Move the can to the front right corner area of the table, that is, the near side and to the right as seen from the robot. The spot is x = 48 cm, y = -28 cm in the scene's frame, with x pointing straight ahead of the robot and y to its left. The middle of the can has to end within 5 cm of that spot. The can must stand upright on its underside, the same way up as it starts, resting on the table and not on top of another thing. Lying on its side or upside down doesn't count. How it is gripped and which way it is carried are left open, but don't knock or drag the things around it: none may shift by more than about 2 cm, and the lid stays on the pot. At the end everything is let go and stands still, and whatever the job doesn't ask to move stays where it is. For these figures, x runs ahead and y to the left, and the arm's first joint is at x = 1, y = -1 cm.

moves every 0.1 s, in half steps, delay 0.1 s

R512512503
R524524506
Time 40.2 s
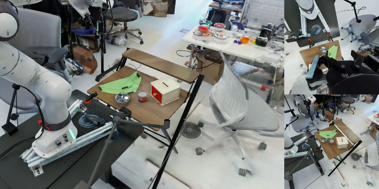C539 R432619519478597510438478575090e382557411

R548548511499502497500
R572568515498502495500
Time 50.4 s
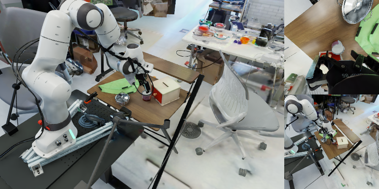C539 R504722533520597511453500588090e435575476

R499496497
hold
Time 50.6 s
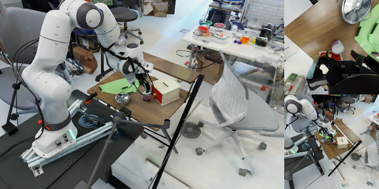C539 R504721533521597511453500588090e434575475

hold
hold
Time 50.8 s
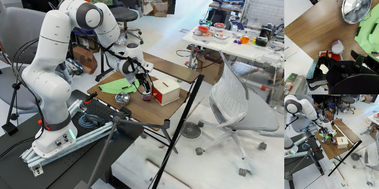C539 R504721533520597511453500588090e434575475

hold
R504516502
R506528505
R512550508
R518570513
R525582518
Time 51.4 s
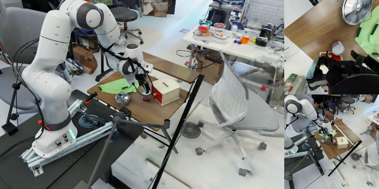C539 R503723532520597510453500588090e435576476

R530586522
R530578522
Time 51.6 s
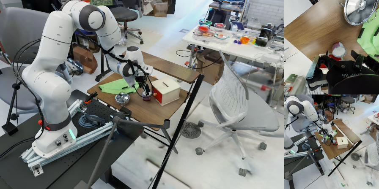C539 R504728532520597510453501588090e436578478

R527568523
R523552521
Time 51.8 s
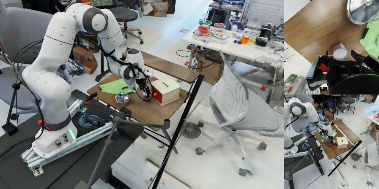C539 R505732532520597509453502588090e438582480

R519540522
R515530520
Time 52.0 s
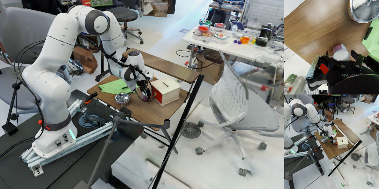C539 R506735533520597509453502588090e440584482

R511524518
R510520516
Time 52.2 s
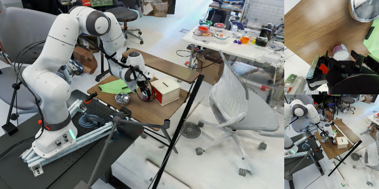C539 R506736533520597509453502588090e440585482

R510520516
R510518516504500502460
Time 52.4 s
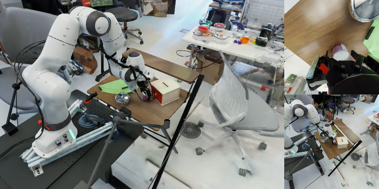C539 R506736533521597509453502588090e440585482

R510518516504500502460
R510518511502500501460
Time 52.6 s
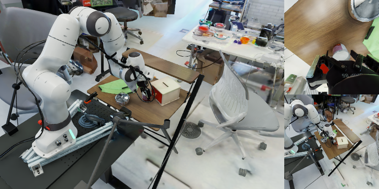C539 R506737534520597510453501588083e441586482

R509514509502500501460
R505508504500500500460
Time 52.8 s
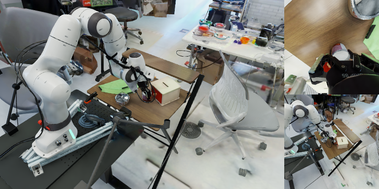C539 R507738535520597510453500588066e442587482

R500508500500500500460
R496508498500500500460
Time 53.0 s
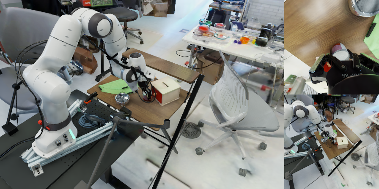C539 R508738535520597511453500589065e442587482

R496508498500498500460
R495508498
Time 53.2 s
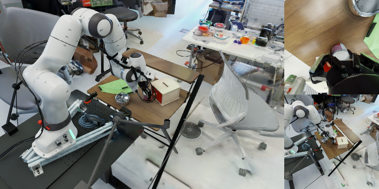C539 R508738535520597511453500589065e442587483

R495508498
R495508498
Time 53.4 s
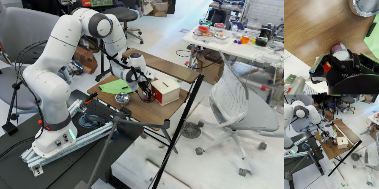C539 R508738535521597511453500588065e442587483

R495508498
R495508498
R495508498
R495508498
R495508498
R495508498
R495506498
R495506498
R495508498
R495506498
R495508498
R495506498
R495506498
R495506498
R495506498
R495506498
R490498493
R484488491
R475468487
R465448480
R460426467
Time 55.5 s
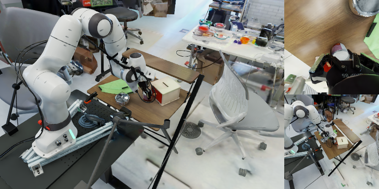C539 R508738535521597511453500588065e442587482

R459406455
R467396441
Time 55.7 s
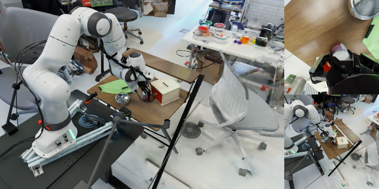C539 R506736534520597511453500588065e441585481

R474398431
R481412430
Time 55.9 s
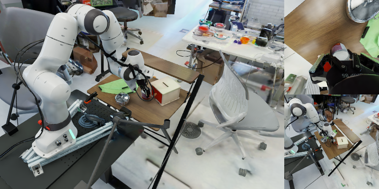C539 R506730532521597512453499588065e439581478

R484428434
R482446448
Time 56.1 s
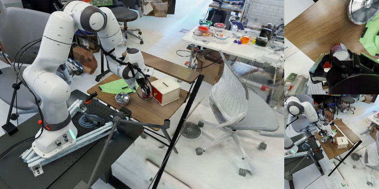C539 R506726529522597513453499588065e438577475

R481460461494500504490
R479468473494500504490
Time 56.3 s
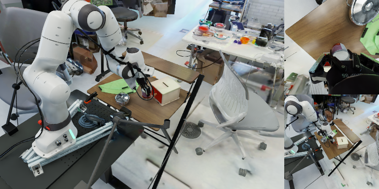C539 R506724526522597513453499588065e437575473

R479472478496500505490
R480472480
